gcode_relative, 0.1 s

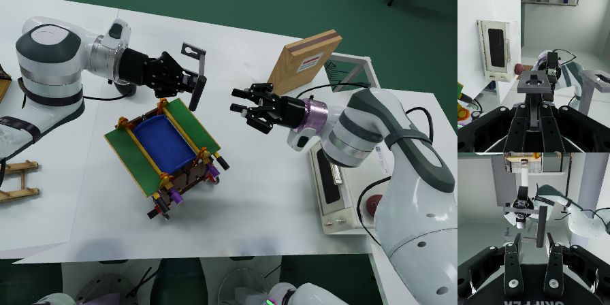R 500 -99 433, 11 99 6, -99 11 0, 41. L 544 6 411, -16 -98 -15, 6 -16 98, 10. Camera 150 11 868, 43 -18 -89, -2 -98 19

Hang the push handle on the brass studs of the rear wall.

T1 G91 G1 X0.0 Y0.0 Z0.0 A0.0 B0.0 C0.0 S42.0
T2 G91 G1 X0.4 Y-4.7 Z-1.0 A-0.6 B-0.3 C0.2 S0.0
